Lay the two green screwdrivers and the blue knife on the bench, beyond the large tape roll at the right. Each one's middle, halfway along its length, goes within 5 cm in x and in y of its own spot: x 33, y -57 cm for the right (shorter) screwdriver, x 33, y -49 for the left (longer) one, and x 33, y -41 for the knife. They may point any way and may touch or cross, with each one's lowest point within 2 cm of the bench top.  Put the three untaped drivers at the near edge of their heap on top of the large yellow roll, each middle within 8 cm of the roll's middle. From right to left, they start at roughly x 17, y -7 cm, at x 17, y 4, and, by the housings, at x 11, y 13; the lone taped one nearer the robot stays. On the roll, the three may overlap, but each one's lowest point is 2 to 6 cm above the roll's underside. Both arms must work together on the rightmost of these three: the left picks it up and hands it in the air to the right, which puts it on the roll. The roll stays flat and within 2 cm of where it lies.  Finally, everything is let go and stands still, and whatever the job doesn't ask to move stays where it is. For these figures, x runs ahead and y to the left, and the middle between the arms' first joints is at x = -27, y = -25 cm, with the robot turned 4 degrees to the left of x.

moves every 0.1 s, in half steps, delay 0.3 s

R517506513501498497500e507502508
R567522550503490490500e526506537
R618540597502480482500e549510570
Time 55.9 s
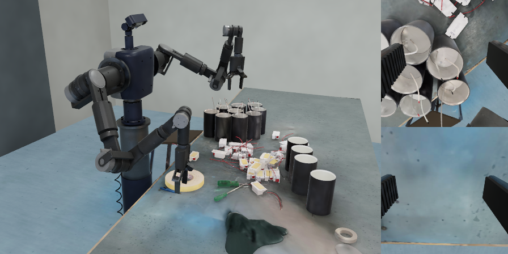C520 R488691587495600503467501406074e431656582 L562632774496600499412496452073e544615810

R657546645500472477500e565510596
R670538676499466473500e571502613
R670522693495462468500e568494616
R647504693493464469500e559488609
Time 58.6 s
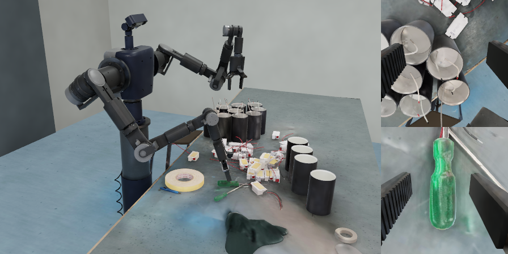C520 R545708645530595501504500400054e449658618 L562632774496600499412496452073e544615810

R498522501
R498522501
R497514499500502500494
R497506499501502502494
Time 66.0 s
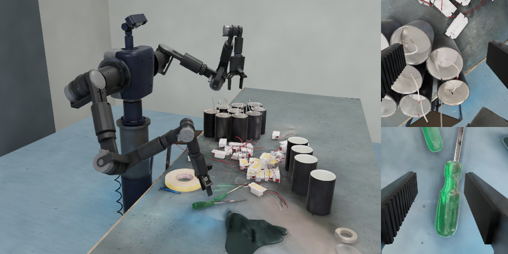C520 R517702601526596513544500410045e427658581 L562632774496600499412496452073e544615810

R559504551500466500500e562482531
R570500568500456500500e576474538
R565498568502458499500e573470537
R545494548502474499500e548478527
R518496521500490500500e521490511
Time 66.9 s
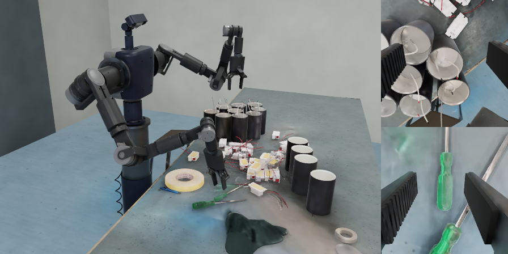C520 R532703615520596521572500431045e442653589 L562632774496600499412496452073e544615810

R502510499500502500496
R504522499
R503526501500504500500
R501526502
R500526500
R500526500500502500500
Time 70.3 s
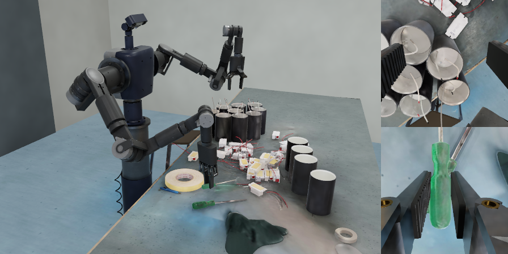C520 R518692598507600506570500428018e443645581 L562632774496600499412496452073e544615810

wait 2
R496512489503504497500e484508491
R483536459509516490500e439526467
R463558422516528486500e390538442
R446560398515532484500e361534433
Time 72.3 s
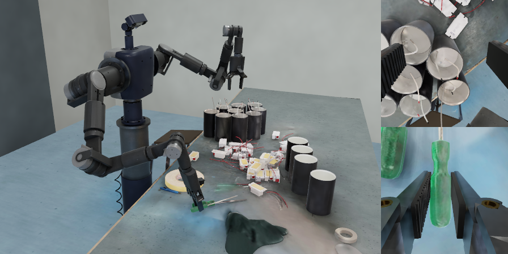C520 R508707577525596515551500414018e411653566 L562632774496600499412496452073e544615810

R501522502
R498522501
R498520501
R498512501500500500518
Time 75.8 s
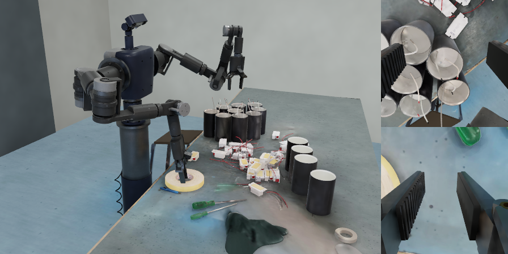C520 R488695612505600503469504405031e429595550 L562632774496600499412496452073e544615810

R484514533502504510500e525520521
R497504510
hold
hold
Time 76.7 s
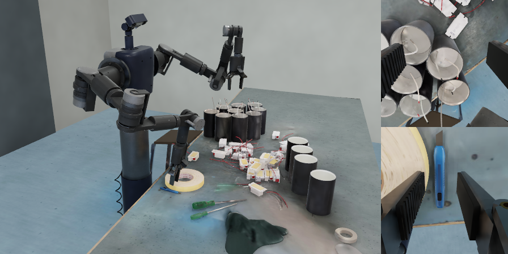C520 R479704628483598509454500411031e443605559 L562632774496600499412496452073e544615810

R479510508
R480510509
R478510510
R478510510
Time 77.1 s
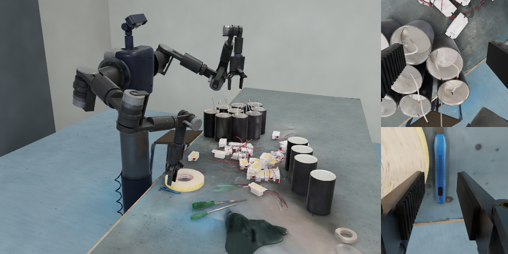C520 R475706630483598509454500411031e442606559 L562632774496600499412496452073e544615810

R479510508e503492501
R479510508e504490501
R481508507
R480510509
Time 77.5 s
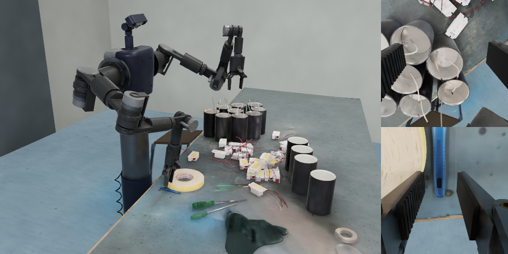C520 R470708632482598509454500411031e441607559 L562632774496600499412496452073e544615810

R480512509
R482512509
R489514506
R498514505
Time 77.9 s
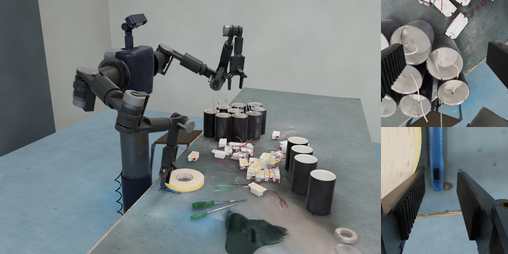C520 R467710633483598509453500412031e441606558 L562632774496600499412496452073e544615810

R499516504e511494507
R501516504e512494509
R502518499
R500520500
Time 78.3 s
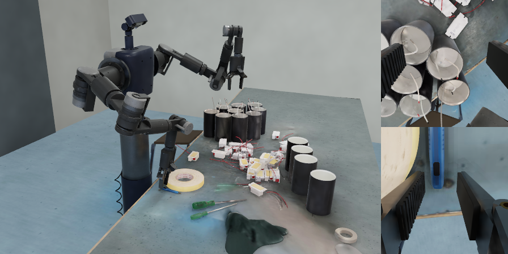C520 R465713635482598509454500411031e441608559 L562632774496600499412496452073e544615810

R498512501501500502494
R498504501501500502494
R500500500500500500488
R500500500500500500488
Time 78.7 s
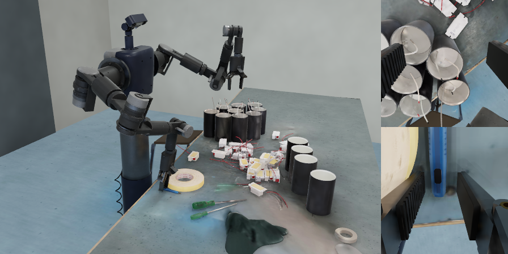C520 R466716635483598509453500412029e442608560 L562632774496600499412496452073e544615810

R501500502500500500488
R500500500500500500491
R500500500500498500492
R499500503500498500495
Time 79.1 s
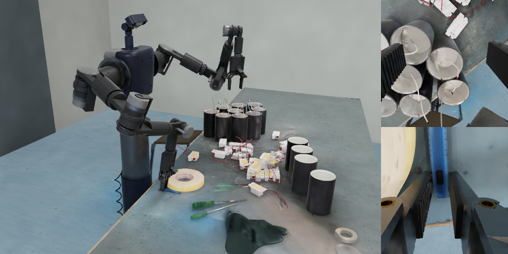C520 R466716634482598509453499412014e442608560 L562632774496600499412496452073e544615810

R501500502500500500495
R500498500500500500504
R500494500
R503464501
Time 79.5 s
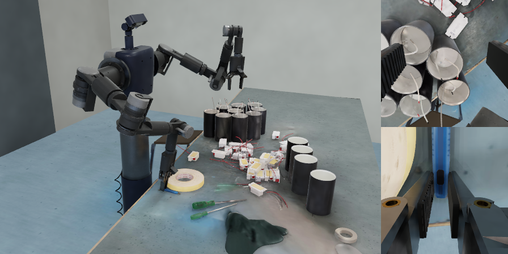C520 R466716635482598509453499412013e443608560 L562632774496600499412496452073e544615810

R506436500
R543426495e518442502
R572424493e528442513
R572436493
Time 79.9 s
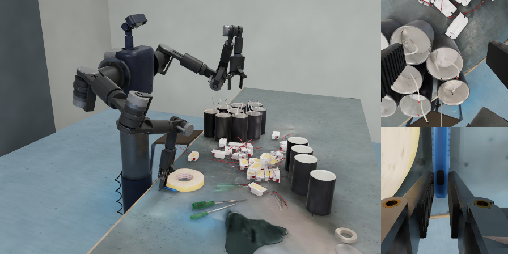C520 R465710635481598509454499411013e444604560 L562632774496600499412496452073e544615810

R559452498
R532476499
R511492500
hold
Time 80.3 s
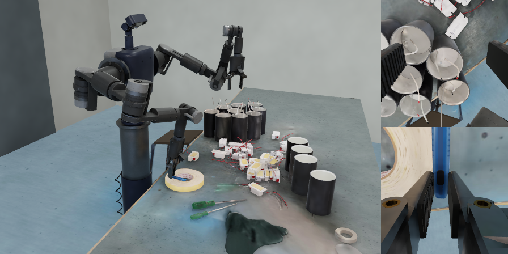C520 R478697634481598509454499411013e447596561 L562632774496600499412496452073e544615810

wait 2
R511502500e503502503
R538508499499500498500e514506514
R570518500498500494500e527510526
R598524501498502494500e538514539
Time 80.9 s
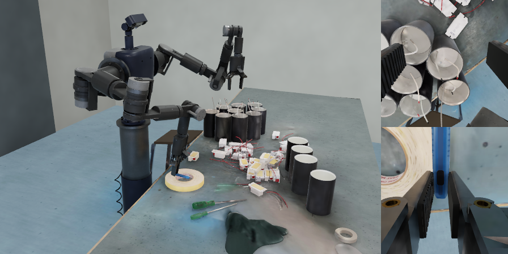C520 R480696634482598509454499411013e449596563 L562632774496600499412496452073e544615810

R614528499500502494500e544520550
R622530496497500492500e546522558
R617532494496500495500e547522564
R606532498498500494500e545522566
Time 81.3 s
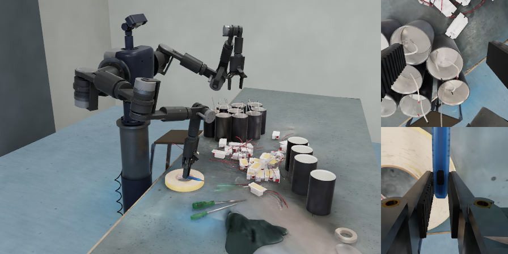C520 R499700632486599508453500411013e455598570 L562632774496600499412496452073e544615810

R590530495e536520559
R570526494497502499500e531518557
R550520497e523514545
R528512501e514508527
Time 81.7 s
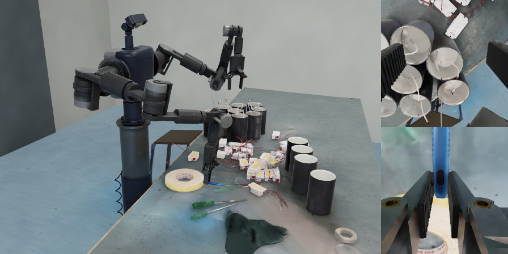C520 R522707630490599506454500411013e464602582 L562632774496600499412496452073e544615810

R510504503e506504511
hold
hold
hold
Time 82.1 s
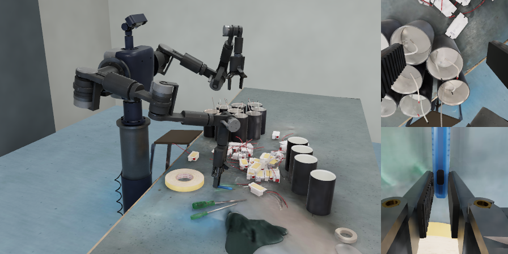C520 R529709629491599505453500412013e467604589 L562632774496600499412496452073e544615810

hold
R500510500
R500520500
R500524500
R500524500
R498514501499500498518
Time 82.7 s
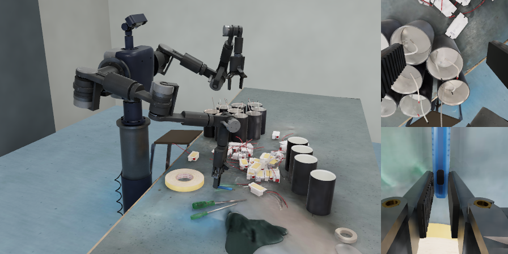C520 R529711629491599505453500412013e467605589 L562632774496600499412496452073e544615810

R499504503499500498518
R500500500500500500514
hold
hold
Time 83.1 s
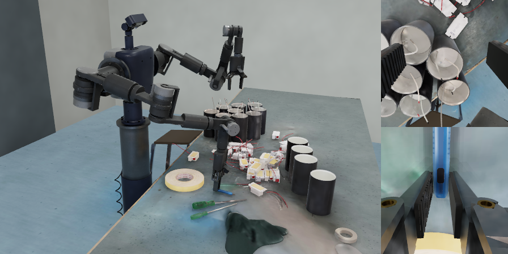C520 R529714630491600505454500411026e467607590 L562632774496600499412496452073e544615810

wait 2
R501470497498498501500
R503440497497498499500
R522434477495488487523
R534440458492476479523
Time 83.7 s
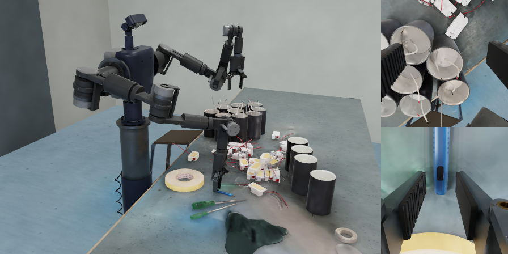C520 R528713629490599504454499411029e467605588 L562632774496600499412496452073e544615810

R531454457491480482527
R524466468495486485515
R511484483497492492509
R504496492
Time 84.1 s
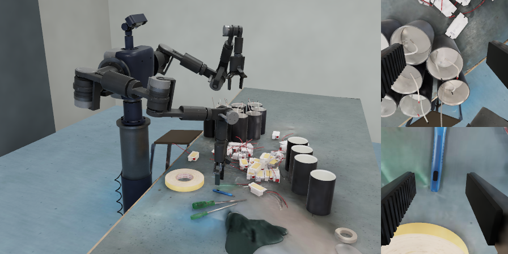C520 R534701624501600499465500406053e465599584 L562632774496600499412496452073e544615810

hold
hold
hold
hold
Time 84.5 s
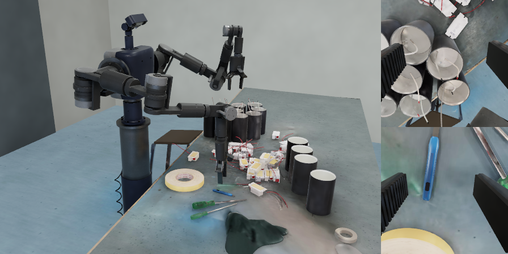C520 R535699622504600498468500405060e464596581 L562632774496600499412496452073e544615811

L502504495e501502502
L505518479499504498500e500504506
L507538461499510496500e498510511
L508558446499514496500e497514516
L508578435499516496500e497516520
L506598430501520496500e496520523
L500614430501524496500e494522524
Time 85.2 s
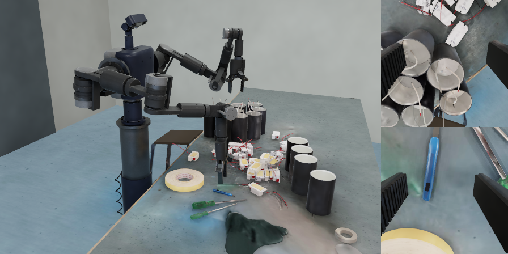C520 R535699622504600498468500405060e464596581 L564638765499600497409498459073e544616812

L491628433499528496500e492526526
L480636439499528496500e491526527
L471638449499528498500e492524524
L462634459498530501500e491524522
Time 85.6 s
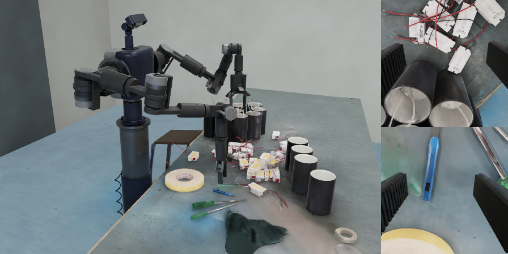C520 R535699622504600498468500405060e464596581 L565661748502600494403501476073e543620817

L457622471498526501500e490522521
L459606481499522503500e492518518
L464578490499516503500e494514513
L478546497501508502500e496508508
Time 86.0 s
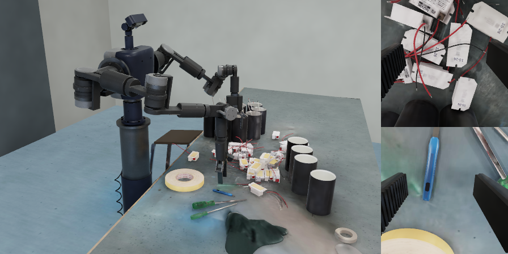C520 R535699622505600498468500405060e464596581 L558687737502600490400502497073e541624821

L490518502e499504504
hold
hold
hold
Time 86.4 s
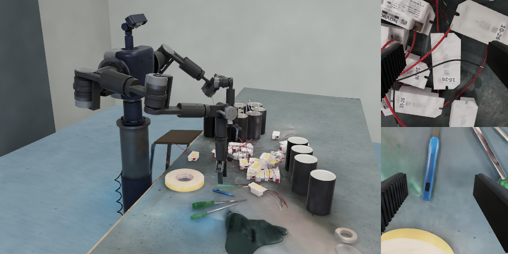C520 R535699622505600498468500405060e464596581 L553698735500599490400500505073e540627822

hold
L501510504500500500495
L500520506500500500495
L498524507500500500495e477548500
L498524507500500500490e471560496
L489528500499500503490
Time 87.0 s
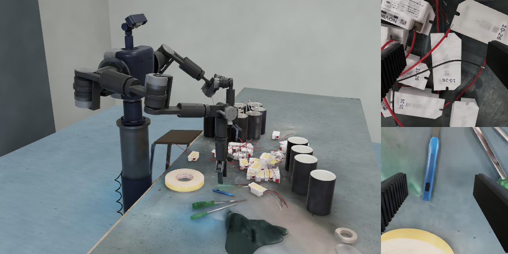C520 R535699622505600498468500405060e464596581 L553700735500599490400500505069e539629823

L495526504498500501490
L498524507500500500494e473546497
L497524510500500500495e467554491
L490526497
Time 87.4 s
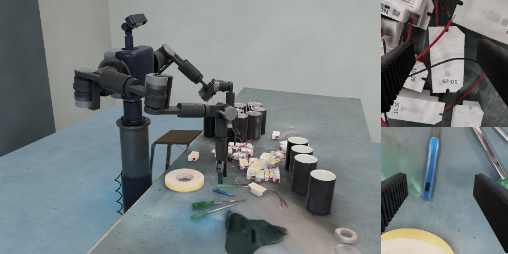C520 R535699622505600498468500405060e464596581 L553705737500599489400501505057e535637823

L494526502
L497524503
L498524501e476534487
L500522500e474538482
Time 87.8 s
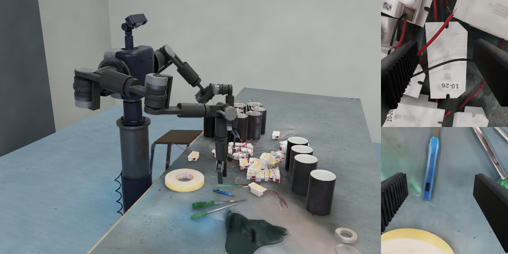C520 R535699622505600498468500405060e464596581 L553710738501599489400501505053e531644822

L494524494
L497514497501500502495
L497504499501500502495
L499500498500500500490
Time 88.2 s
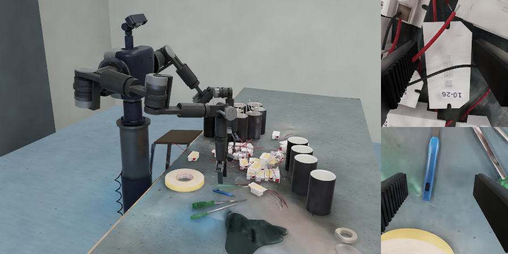C520 R535699622505600498468500405060e464596581 L553714738501599489400501505053e528648821

L500500500500500500490
L500500500500500500490
L500500500500500500490
L500500500500500500495
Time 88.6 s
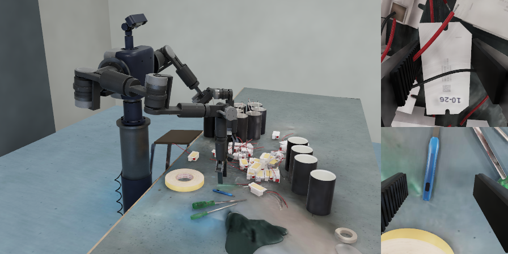C520 R535699622505600498468500405060e464596581 L553715738500599490400500505042e527649821

L500500500500500500495
L500496500500500500495
L500494500500500500505
L499472503e497506491
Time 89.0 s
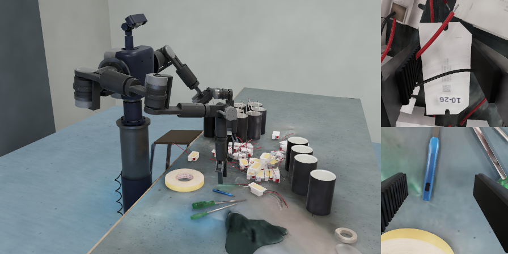C520 R535699622505600498468500405060e464596581 L553715738500599490400500505042e527649821

L498452505e500500489
L487442481498510501500
L481438464499522498500
L476442451499528498500
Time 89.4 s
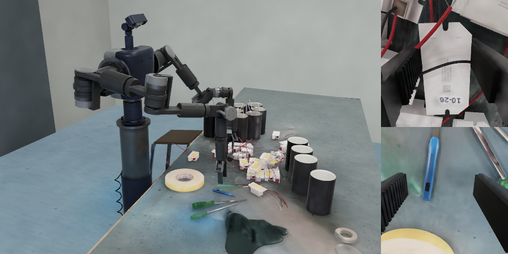C520 R535699622505600498468500405060e464596581 L552711739499600490400500505042e528648819

L475448448500528500500
L481462458500522500500
L486470467497518499500e498500460
L492484484497510499500e494508477
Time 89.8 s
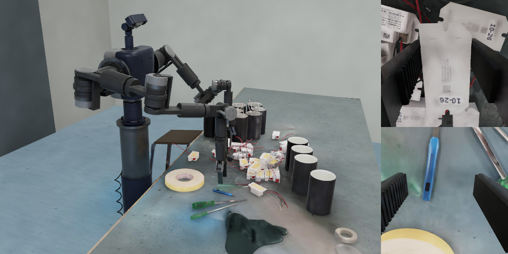C520 R535699622505600498468500405060e464596581 L547699731498600490403500523042e530645812

L495496491
hold
hold
hold
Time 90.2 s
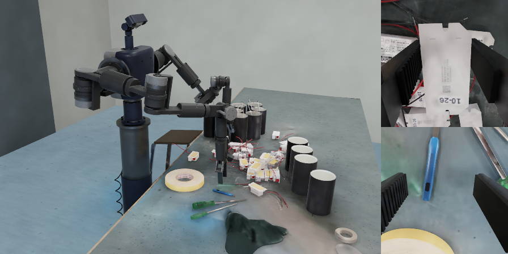C520 R535699622505600498468500405060e464596581 L545695727498599490405501531042e531644806

L491506480e498502484
L466518425495502504500e490506448
L431528357488506509500e477512408
L398528307483508511500e463510375
L376520288480512509500e451504360
L361508287481512507500e441494355
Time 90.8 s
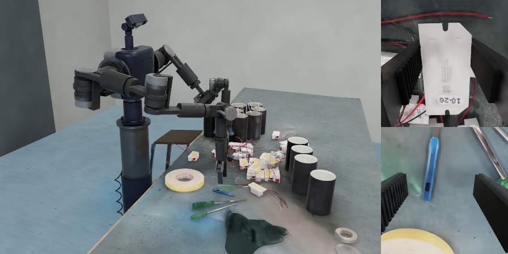C520 R535699622505600498468500405060e464596581 L539698712495599486405500532042e528644796

L362494308483512506500e439486367
L383486349486510503500e445482396
L424488408490506502500e464486436
L467494463e485494476
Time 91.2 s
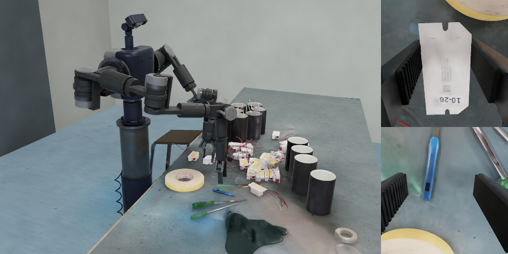C520 R535699622505600498468500405060e464596581 L513701669488595473408500539042e519644772

L494498494
hold
hold
hold
